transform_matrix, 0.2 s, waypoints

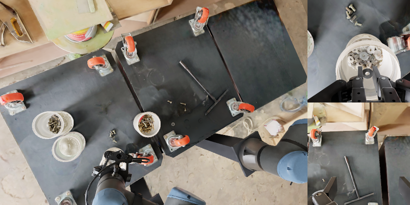R 370 -339 561, 50 2 -86, -1 -100 -3, 88. L 278 314 154, 0 0 -100, -65 -76 0, 17. Camera 456 212 829, -3 -23 -97, -43 -87 22
right matrix: 0.865 -0.008 0.502 0.370 -0.021 -1.000 0.019 -0.339 0.502 -0.027 -0.865 0.561; gripper: 0.088
left matrix: 0.760 -0.649 -0.004 0.278 -0.649 -0.760 0.002 0.314 -0.005 0.001 -1.000 0.154; gripper: 0.017

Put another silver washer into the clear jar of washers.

left matrix: 0.762 -0.648 -0.006 0.278 -0.648 -0.762 0.001 0.314 -0.005 0.003 -1.000 0.137; gripper: 0.000
